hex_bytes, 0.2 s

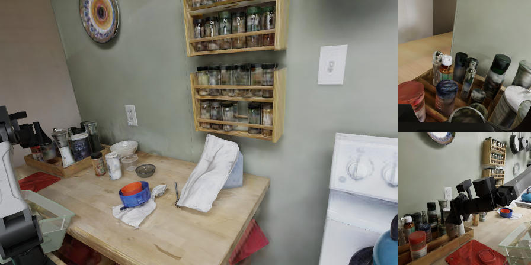R -749 343 997, 10 22 97, 98 -18 -6, 51. Camera 494, -3 33 94, 100 8 0

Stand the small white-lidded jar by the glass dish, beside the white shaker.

82B8566B97F280C80D770
